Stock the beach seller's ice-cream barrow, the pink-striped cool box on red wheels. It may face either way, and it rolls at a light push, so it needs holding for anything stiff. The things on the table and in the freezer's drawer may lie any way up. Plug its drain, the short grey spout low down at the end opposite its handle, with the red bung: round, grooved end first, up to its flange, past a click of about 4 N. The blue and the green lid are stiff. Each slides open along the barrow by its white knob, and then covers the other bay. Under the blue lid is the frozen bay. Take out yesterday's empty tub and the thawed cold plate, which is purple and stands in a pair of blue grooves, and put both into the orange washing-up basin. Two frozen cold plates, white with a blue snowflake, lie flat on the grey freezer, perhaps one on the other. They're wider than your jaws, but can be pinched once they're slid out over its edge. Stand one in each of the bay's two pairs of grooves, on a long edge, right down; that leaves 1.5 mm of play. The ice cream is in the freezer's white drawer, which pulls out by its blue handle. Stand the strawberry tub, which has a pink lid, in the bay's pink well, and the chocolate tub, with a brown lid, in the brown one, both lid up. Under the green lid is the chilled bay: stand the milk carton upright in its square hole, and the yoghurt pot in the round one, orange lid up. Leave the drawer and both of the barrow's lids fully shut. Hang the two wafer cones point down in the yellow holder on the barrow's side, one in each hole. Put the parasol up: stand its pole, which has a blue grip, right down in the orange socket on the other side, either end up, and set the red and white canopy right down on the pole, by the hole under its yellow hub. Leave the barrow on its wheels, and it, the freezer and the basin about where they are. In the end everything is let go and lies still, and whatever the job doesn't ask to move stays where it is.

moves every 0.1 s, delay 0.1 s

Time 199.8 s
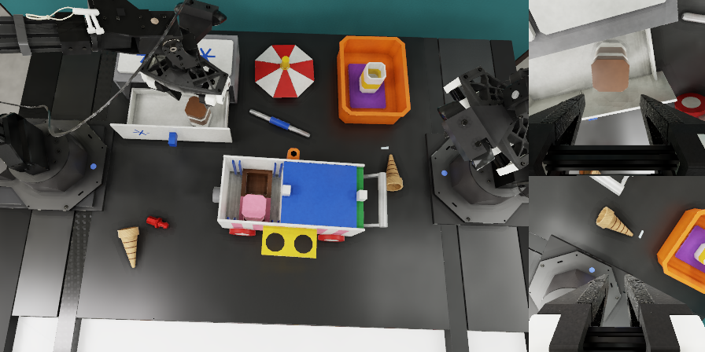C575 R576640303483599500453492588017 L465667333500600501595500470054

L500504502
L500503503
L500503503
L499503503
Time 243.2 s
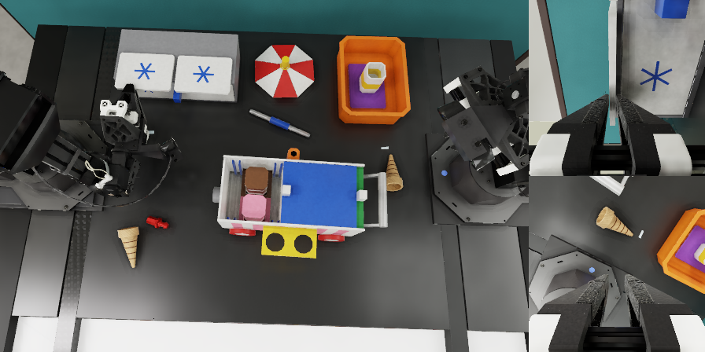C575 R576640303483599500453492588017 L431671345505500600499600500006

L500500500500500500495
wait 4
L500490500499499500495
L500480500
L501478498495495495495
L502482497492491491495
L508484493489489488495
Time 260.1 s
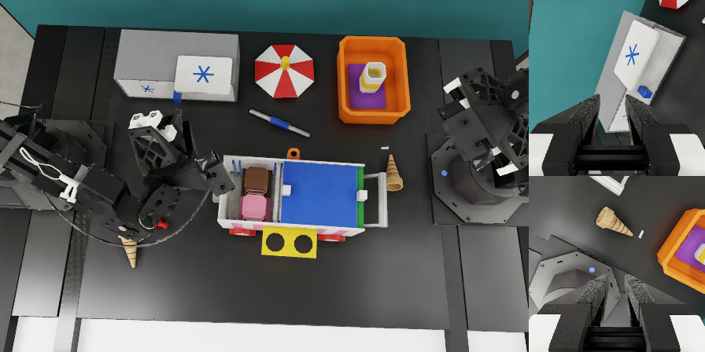C575 R576640303483599500453492588017 L463647318518533593527589463025

L484527520517516508500
L486528519518517508500
L489531517518517508500
L491534516518516509500
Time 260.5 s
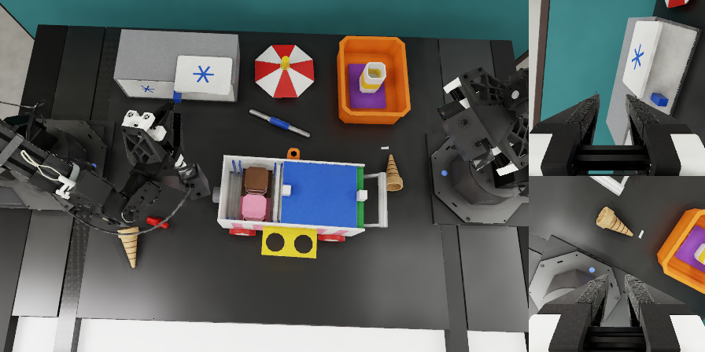C575 R576640303483599500453492588017 L458656325534517593515596477025

L493524511513511507500
L495522509512510507500
L496522509512510506500
L495522510511508506500
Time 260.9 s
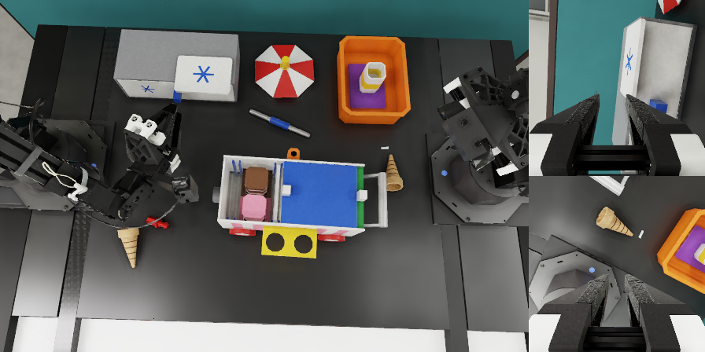C575 R576640303483599500453492588017 L458664327547507588506599489025

L495519510509507506500
L495517509508506505500
L495515508508505505500
L494510507506503504500
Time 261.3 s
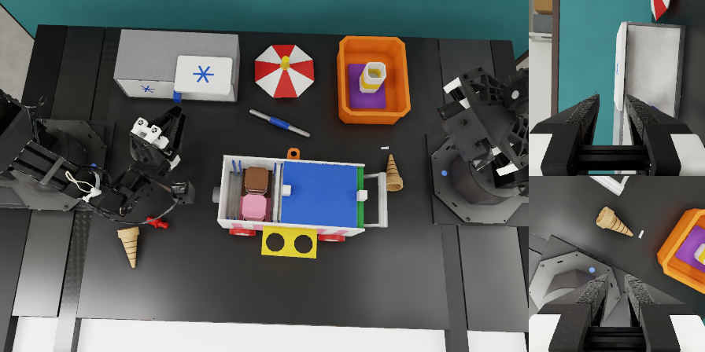C575 R576640303483599500453492588017 L459669329552503585502600495025

L495507508505501503500
L496505510503501502500
L496505512503501502500
L496504512503501503500
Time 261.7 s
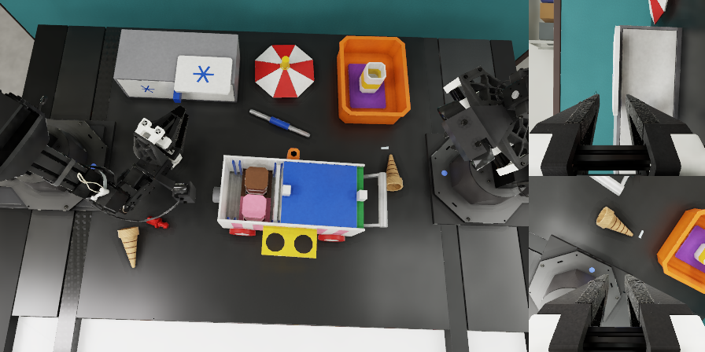C575 R576640303483599500453492588017 L460670331554501584501600498025

L496505510503500503500
L495504508503500502500
L493504506502500502500
L492503504
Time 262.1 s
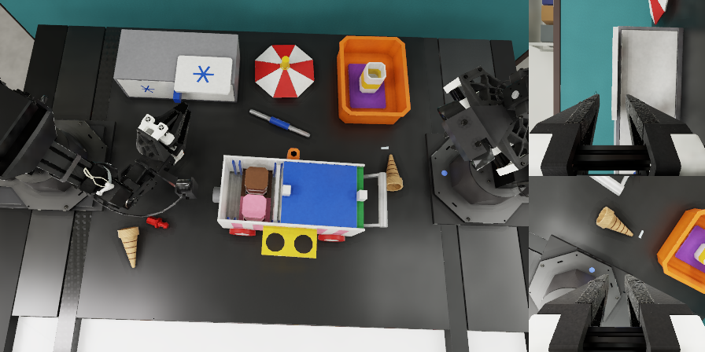C575 R576640303483599500453492588017 L461670332554501584500600499025

L492503504
L492503504
L492503504
L494502503
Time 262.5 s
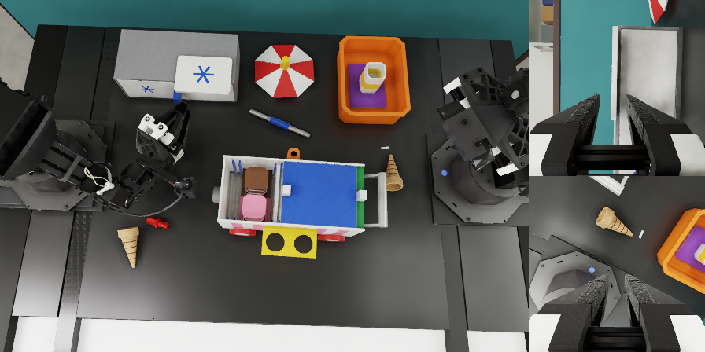C575 R576640303483599500453492588017 L460671333554501584500600499025

L496501502
L498501501
hold
hold
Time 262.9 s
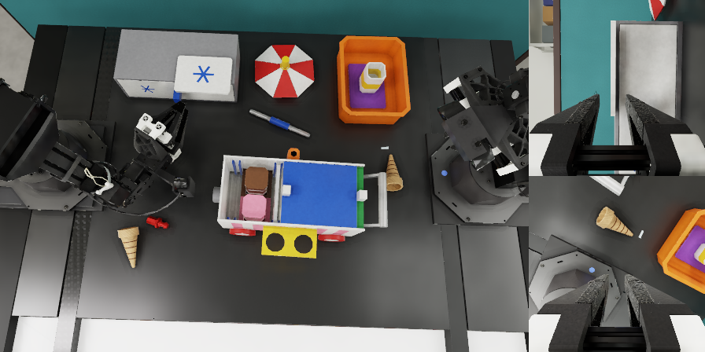C575 R576640303483599500453492588017 L459671333554500584499600500025

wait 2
L506499508
L511499514
L510499515
L510500512
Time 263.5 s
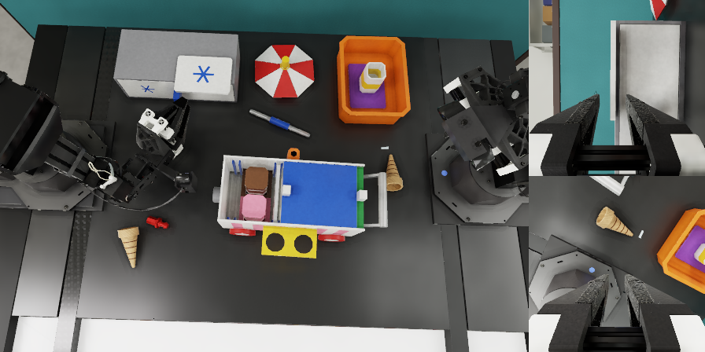C575 R576640303483599500453492588017 L461671337553500585499600500025

L512499509
L512499509
L510499508
L510498507
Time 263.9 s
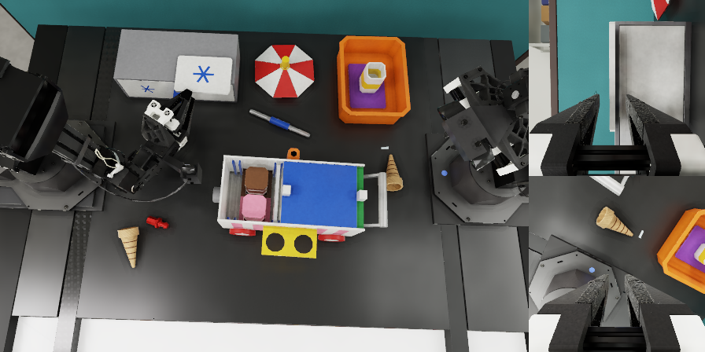C575 R576640303483599500453492588017 L463671341554501584498600500025

L508499504
L508499504
L508499505
L507500506
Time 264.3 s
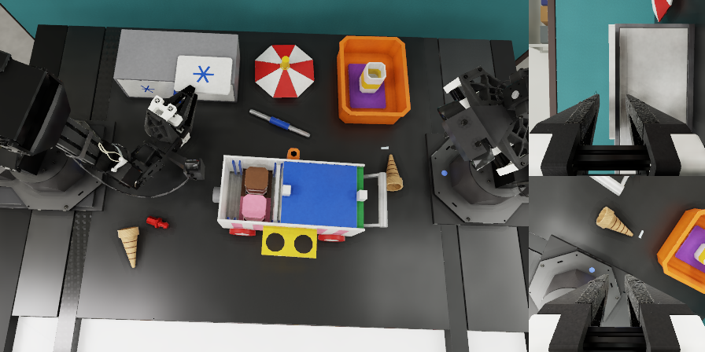C575 R576640303483599500453492588017 L464671343554501584498600500025

L506499504
L506499501
L506499499
L505499499
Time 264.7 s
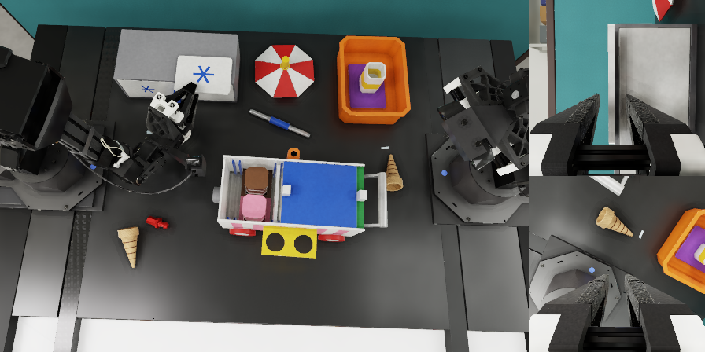C575 R576640303483599500453492588017 L465671344554501584498600500025

L505499499
L505499499
L503499500
hold
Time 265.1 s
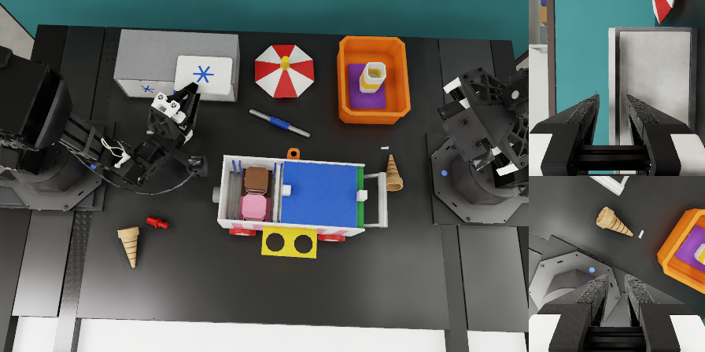C575 R576640303483599500453492588017 L465671344554501584499600500025

hold
L501499500501500500475
L500499500500500500475
L500500500500500500487
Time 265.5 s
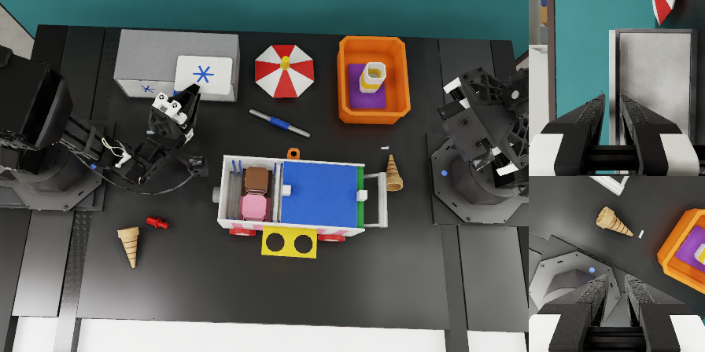C575 R576640303483599500453492588017 L466671344554501584499600500006

L499500500500500500495
L499500500500500500495
L500500500500500500495
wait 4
L500486500
L500471500
L500461498498500493495
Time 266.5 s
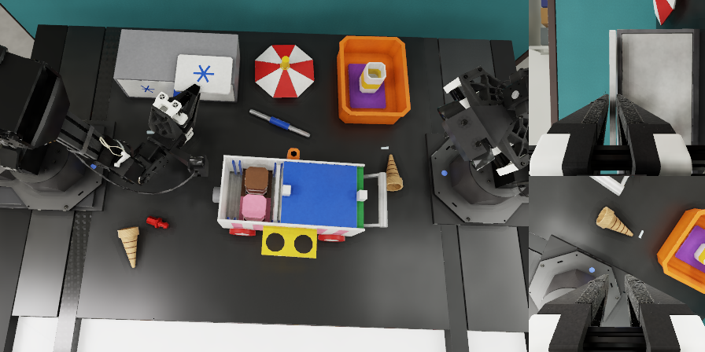C575 R576640303483599500453492588017 L466666344554501584499600500006

L499460497496499487495
L502459489494501482495
L506457481493503479495
L509462476491501478495
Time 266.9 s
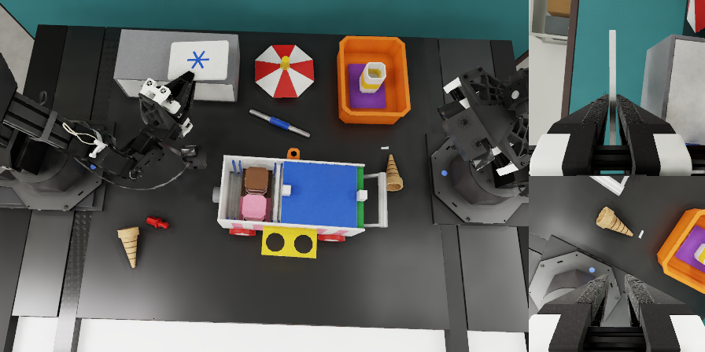C575 R576640303483599500453492588017 L466653341553496585518598494006

L510468476489499478495
L510475478487496479495
L509478479485495479495
L508481480484494480495
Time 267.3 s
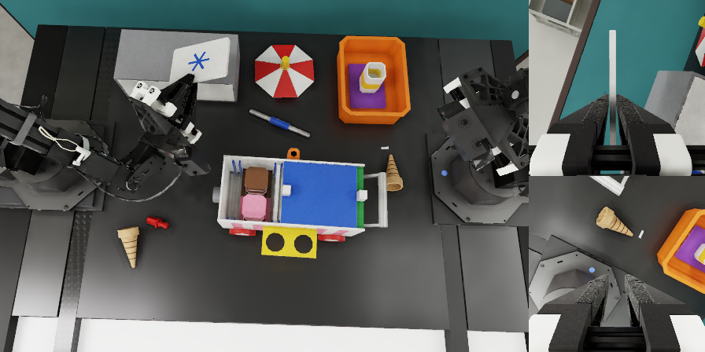C575 R576640303483599500453492588017 L469646335548497588538591483006

L509481478484494481495
L509482478483494481495
L510483477483494482495
L509483477483493482495
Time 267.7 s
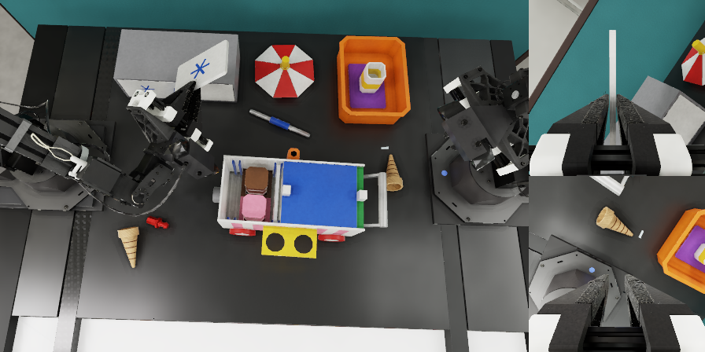C575 R576640303483599500453492588017 L471641328539506592559575470006

L510484477482493483495
L510485476482493483495
L510486476481493484495
L510487475481493485495
